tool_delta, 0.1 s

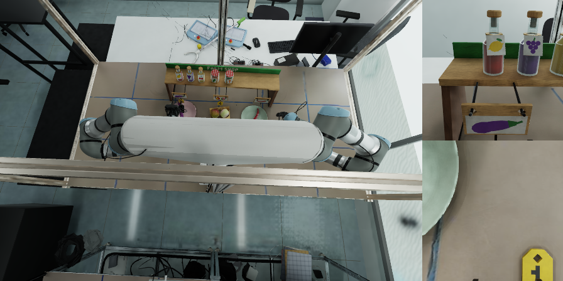R 541 1479 531, 4 100 8, 100 -4 6, 62. L -273 1293 690, 6 39 92, 100 -1 -6, 62. Camera 1540, -1 96 29, 100 1 0

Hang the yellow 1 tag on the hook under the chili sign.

R479550513504491502499 L500500500500500500501
